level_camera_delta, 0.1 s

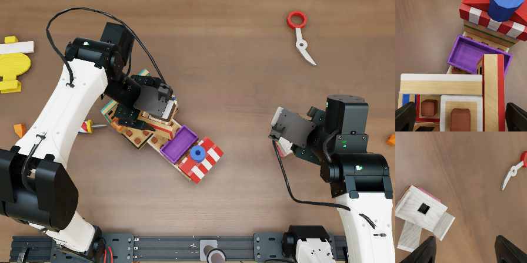R 245 695 228, 0 82 57, 36 -54 76, 51. L -89 734 269, 49 86 -13, -34 5 -94, 74. Camera 896, 1 96 29, 100 -1 0

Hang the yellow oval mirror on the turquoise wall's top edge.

R500500500500500500501 L495491493496500501501
